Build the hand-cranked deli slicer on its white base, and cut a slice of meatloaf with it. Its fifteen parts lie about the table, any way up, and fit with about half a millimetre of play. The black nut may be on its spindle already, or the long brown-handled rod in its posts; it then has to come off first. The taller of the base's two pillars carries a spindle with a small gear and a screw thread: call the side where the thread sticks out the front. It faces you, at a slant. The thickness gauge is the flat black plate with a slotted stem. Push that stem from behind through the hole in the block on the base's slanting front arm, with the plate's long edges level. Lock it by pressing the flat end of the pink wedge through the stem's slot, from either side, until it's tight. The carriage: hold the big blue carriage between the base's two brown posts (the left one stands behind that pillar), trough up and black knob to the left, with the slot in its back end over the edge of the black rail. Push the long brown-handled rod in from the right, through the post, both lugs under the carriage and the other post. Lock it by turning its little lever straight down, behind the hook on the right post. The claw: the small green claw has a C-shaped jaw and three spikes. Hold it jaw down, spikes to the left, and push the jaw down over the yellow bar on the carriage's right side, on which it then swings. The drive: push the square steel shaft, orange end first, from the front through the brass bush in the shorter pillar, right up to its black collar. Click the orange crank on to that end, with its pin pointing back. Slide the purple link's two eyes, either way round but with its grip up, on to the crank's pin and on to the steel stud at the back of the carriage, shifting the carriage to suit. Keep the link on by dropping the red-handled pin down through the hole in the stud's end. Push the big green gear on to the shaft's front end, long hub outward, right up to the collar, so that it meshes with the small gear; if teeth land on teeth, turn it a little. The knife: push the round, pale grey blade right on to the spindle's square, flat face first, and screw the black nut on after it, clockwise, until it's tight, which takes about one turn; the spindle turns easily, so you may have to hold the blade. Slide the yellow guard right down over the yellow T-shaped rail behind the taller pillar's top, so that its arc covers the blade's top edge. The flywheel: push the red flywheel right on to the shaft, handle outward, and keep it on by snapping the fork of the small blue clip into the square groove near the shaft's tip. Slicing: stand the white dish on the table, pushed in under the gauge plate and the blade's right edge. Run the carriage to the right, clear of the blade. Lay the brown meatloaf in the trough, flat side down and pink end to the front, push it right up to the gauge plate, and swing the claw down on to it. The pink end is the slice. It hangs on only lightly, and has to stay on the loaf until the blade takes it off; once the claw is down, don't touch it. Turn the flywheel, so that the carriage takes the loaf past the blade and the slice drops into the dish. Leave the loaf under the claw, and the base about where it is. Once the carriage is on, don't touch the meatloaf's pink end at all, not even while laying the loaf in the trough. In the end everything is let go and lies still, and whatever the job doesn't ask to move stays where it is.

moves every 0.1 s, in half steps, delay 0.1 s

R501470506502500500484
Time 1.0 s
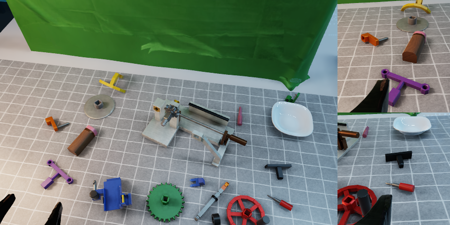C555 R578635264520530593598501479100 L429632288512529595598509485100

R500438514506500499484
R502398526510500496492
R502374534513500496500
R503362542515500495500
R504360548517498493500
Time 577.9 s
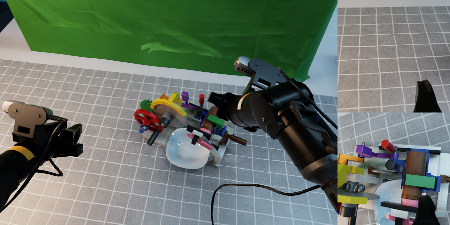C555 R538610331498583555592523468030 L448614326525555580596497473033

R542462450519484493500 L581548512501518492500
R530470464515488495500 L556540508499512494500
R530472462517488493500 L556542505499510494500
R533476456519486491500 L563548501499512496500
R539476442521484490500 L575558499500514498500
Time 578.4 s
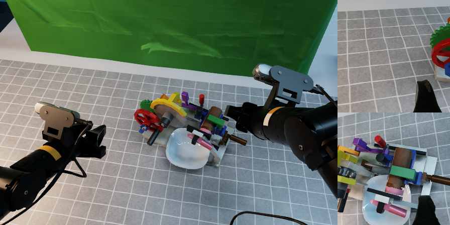C555 R545604321497578562596520480030 L461620328535552578593493463033

R530478460517488493500 L554548497500508498500
R527484459517488491500 L552550493500506500500
R530488450518486489500 L555556488500506502500
R536490437520484486500 L563566487501508504500
R527490455517490491500 L543554489501504504500
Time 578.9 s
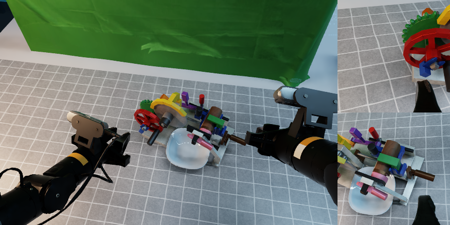C555 R553600309496571570599513492030 L475629327541550576589494456033

R526496453518490489500 L538554485501504506500
R529502444522488486500 L538558483502504510500
R533506433524486484500 L541566481502504512500
R523502457518490489500 L524552484501502508500
R518504464517492491500 L514540498
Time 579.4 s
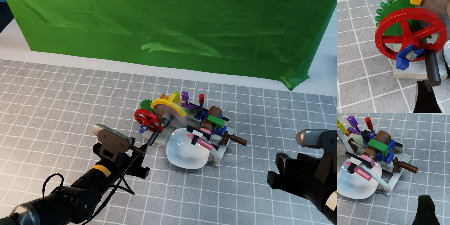C555 R558601298496564577600505501030 L483637325542549576588498452033

R515508467515494491500 L507530507
R516512465514494489500 L510528510
R513510469513496492500 L512522512
R513506480511496492500 L510516510
R511504484511498494500 L507512507
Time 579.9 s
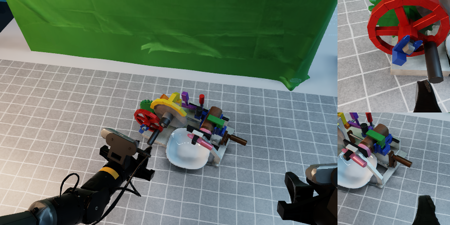C555 R561603290496558582600498506030 L485642327541550577588500453033

R510504488509498494500 L504508501
R508506486510498496500 L502506500
R508506488508498497500 L500506500
R506506489508498497500 L500506500
R504506489508500497500 L500506500
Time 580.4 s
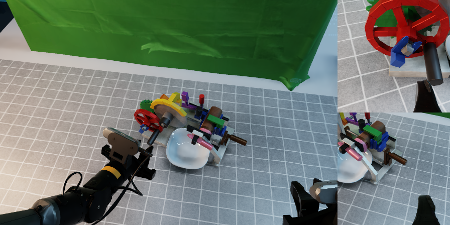C555 R562604287497555584599493508030 L486642327541550576588500453033

R503504493506500499500 L500506500
L500506500
L500506500
L500506500
L500506500
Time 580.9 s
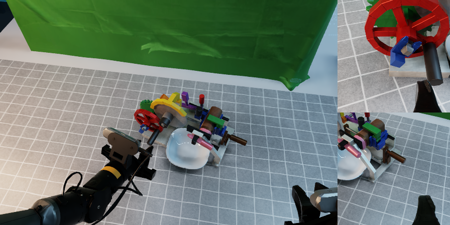C555 R563604286497554584599491509030 L486642327541550576588500453033

L500506500
hold
hold
hold
hold
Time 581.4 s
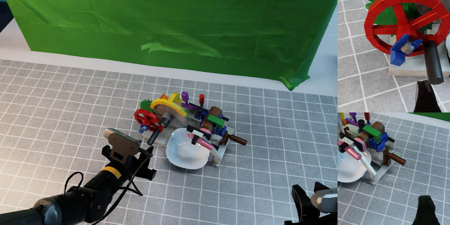C555 R563604286497552585599492508030 L486643327541550576588500453033

L509510519
L527532552
L534542565
L524530547
L512512520
L505500505
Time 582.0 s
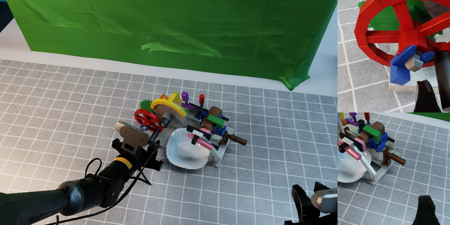C555 R563604286497552585599492508030 L490650336541551576588500453033

L502496502
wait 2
L500498502502500500495
L500498500502500500495
L500498500502500500490
L500500500500500500490
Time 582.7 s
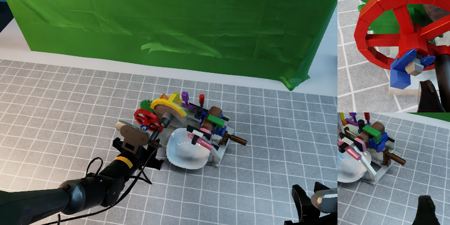C555 R563604286497552585599492508030 L490649336541550577588500453027

L500502498500500500490
L502502498500500500490
L502502498500500500491
L500502498500500500492
L500500498500500500495
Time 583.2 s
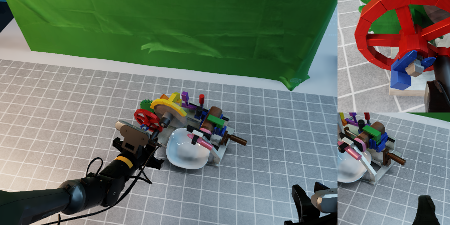C555 R563604286497552585599492508030 L490649336541549577588500453017

L500500498500500500495
L500502498498500502505
hold
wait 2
L504496497
L506490497
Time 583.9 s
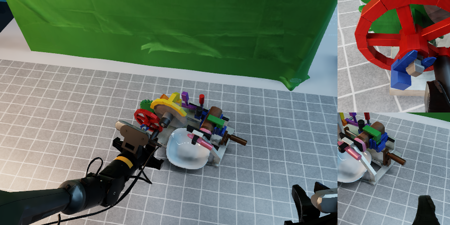C555 R563604286497552585599492508030 L490649336540550577588501453017

L508488497500500500500
L508484497
L510480496
L509476494
L509472494
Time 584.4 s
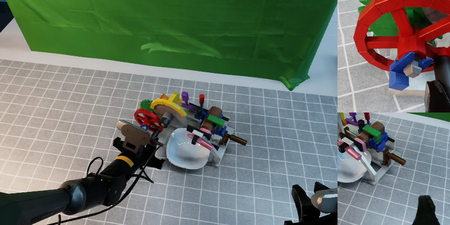C555 R563604286497552585599492508030 L490648336540551577589501454017

L508470497
L508470497
L506470497
L504468499
L504464499
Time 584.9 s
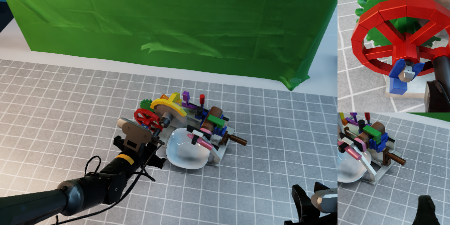C555 R563604286497552585599492508030 L491646335540552576588501453017

L500464500
L498464502
L496466503
L496468503
L493468505
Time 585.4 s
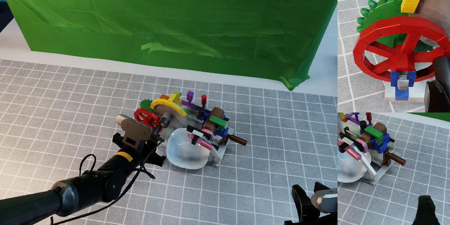C555 R563604286497552585599492508030 L491642335540551576588501453017

L491468506
L489470506
L487472508
L487472508
L485474509
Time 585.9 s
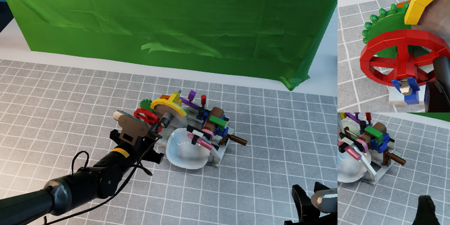C555 R563604286497552585599492508030 L490639336541551576588501452017

L482474511
L480474512
L478476514
L476478514
L476480514
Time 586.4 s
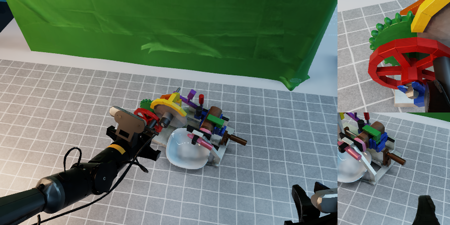C555 R563604286497552585599492508030 L488636337542551575587501451017

L474482517
L473484517
L473488517
L473490517
L473492517
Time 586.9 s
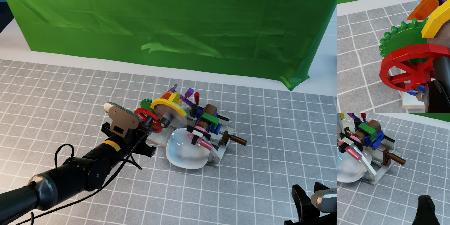C555 R563604286497552585599492508030 L485634338542551575587501451017

L471496517
L471498517
L471502517
L473504517
L476506514
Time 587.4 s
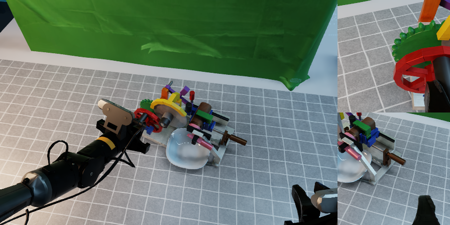C555 R563604286497552585599492508030 L481634341542550576587501451017

L478510514
L480510512
L478514512
L476518514
L474520515
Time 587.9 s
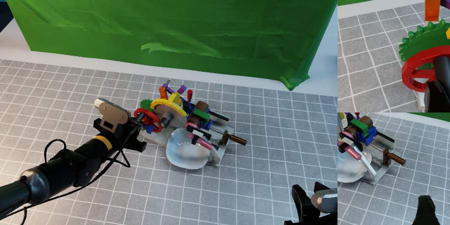C555 R563604286497552585599492508030 L480635341542550576587500451017

L478522514
L484520511
L489518508
L493518505
L493518505
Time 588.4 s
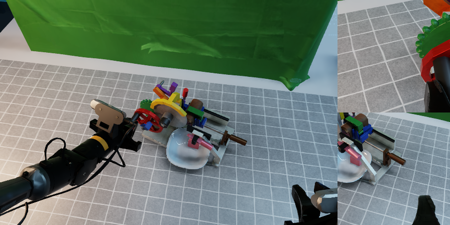C555 R563604286497552585599492508030 L476639344540551576588501453017

L495516505
L496514503
L496512503
L498506502
hold
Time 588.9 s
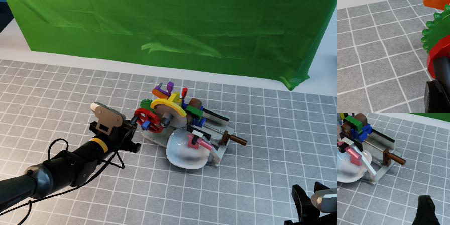C555 R563604286497552585599492508030 L475642344540551576588501453017

hold
hold
hold
hold
hold
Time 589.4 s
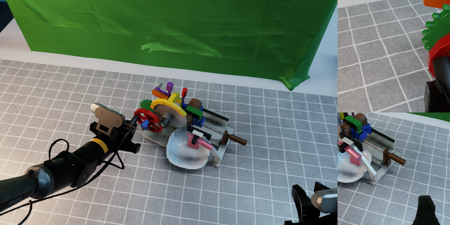C555 R563604286497552585599492508030 L475642344540550576588501453017

hold
hold
hold
L500498500500500500516
L500500500498500502516
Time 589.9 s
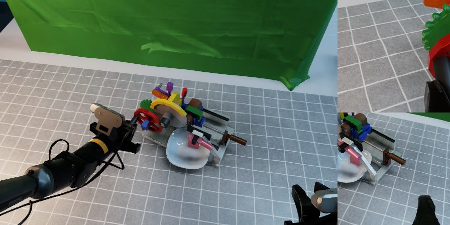C555 R563604286497552585599492508030 L475642344541550577588500453022

L500502500499500504510
L502504498
L493496481
L486488464
L476478443497502505500
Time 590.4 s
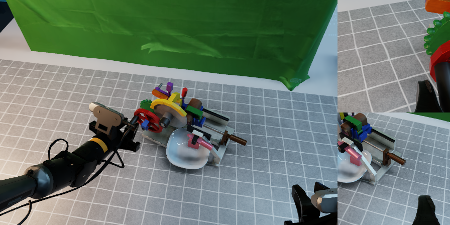C555 R563604286497552585599492508030 L475640344540548578589500454031

L467476429495502505500
L465472425493502505500
L465470427491502508500
L468470434491502508500
L472474442491502508500
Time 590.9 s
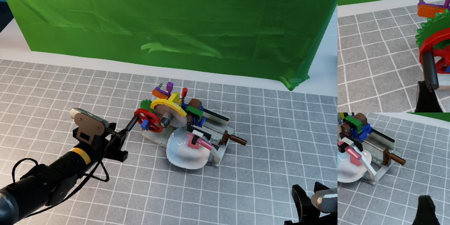C555 R563604286497552585599492508030 L469630332541547578589500454031

L477484451491502508500
L481492459491502508500
L485504470493502507500
L488512480493502507500
L491516485493500507500
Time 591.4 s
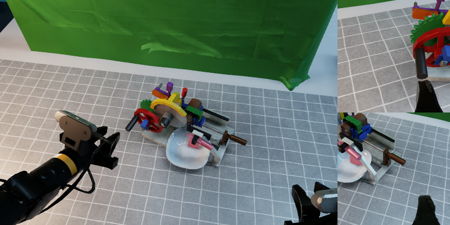C555 R563604286497552585599492508030 L466624327542547577588500452031

L492516487493500507500
L490516490493500505500
L492514489495500505500
L492514489495500507500
L492514489495500507500
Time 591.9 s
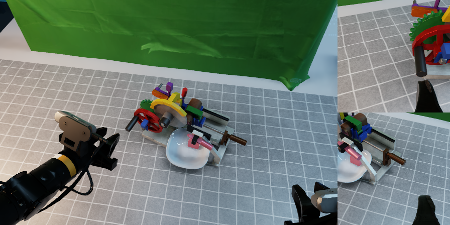C555 R563604286497552585599492508030 L466625326542548577588500452031

L492514491495498507500
L492512491495498507500
L492514491495500507500
L492514491495500507500
L492512491495500507500
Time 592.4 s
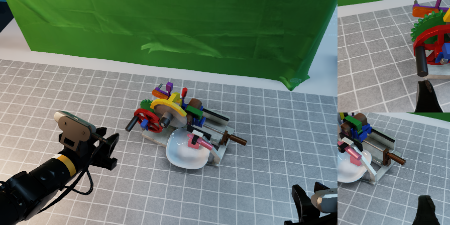C555 R563604286497552585599492508030 L466625326542548577588500453031

L494512489495500507500
L494512491495500507500
L492512491495500507500
L492512491495500507500
L492512491495500507500
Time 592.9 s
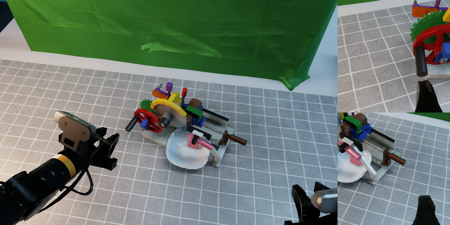C555 R563604286497552585599492508030 L466625326542548577588499452031

L492512491495500507500
L492512491495500507500
L492512491497498507500
L490512492497498507500
L492512491497498507500
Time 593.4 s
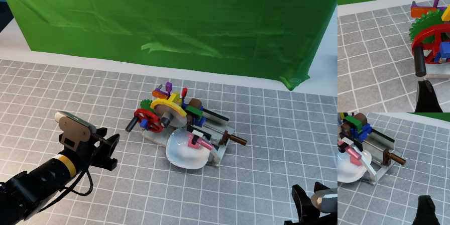C555 R563604286497552585599492508030 L466625326542548577588500452031

L492512491495500505500
L494512491495500507500
L494514491495500505500
L494512491495500507500
L494512491495500507500
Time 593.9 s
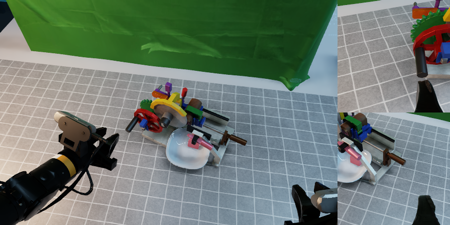C555 R563604286497552585599492508030 L466625326542548577588500453031

L494512491495500507500
L492512491495500507500
L492512491495500507500
L492512491495500505500
L494512491495500507500
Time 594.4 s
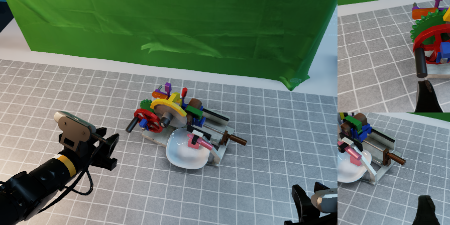C555 R563604286497552585599492508030 L466625326542549577588499453031

L494512491497500507500
L492512491497500507500
L492512491497500507500
L494512491495500507500
L494512491495500507500
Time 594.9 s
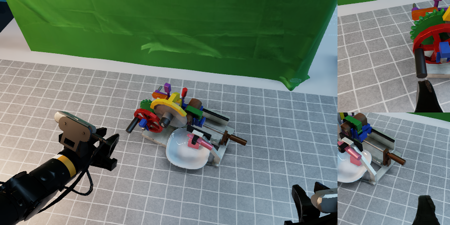C555 R563604286497552585599492508030 L466625326542549577588500452031

L494512491497500505500
L492512491497500505500
L492510491497500507500
L494510491497500507500
L495510493497500505500
